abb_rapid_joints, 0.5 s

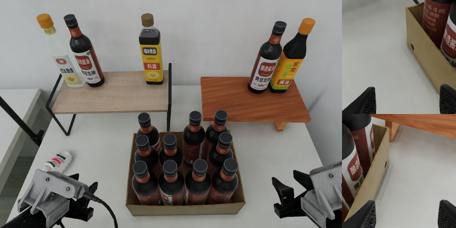R joints 2 28 -31 12 44 -19, 187 -245 216, 79 20 -57, 29 -96 7, 51. L joints -12 25 -24 -13 39 19, 181 229 199, 76 -27 -59, -36 -93 -4, 52. Camera -1 -3 708, 61 4 -79, 2 -100 -4
T_ROB_R: MoveAbsJ [2.4,27.6,-31.3,11.9,43.7,-19.0], vmax, fine, tool0;
T_ROB_R: g_MoveTo 51.1;
T_ROB_L: MoveAbsJ [-12.4,25.0,-24.1,-13.3,39.0,19.5], vmax, fine, tool0;
T_ROB_L: g_MoveTo 52.1;

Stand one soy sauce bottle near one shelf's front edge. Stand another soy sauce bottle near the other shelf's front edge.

T_ROB_R: MoveAbsJ [9.5,46.5,-54.8,31.2,64.8,-41.4], vmax, fine, tool0;
T_ROB_R: g_MoveTo 50.8;
T_ROB_L: MoveAbsJ [-9.3,44.8,-45.5,-45.5,64.3,58.0], vmax, fine, tool0;
T_ROB_L: g_MoveTo 51.5;
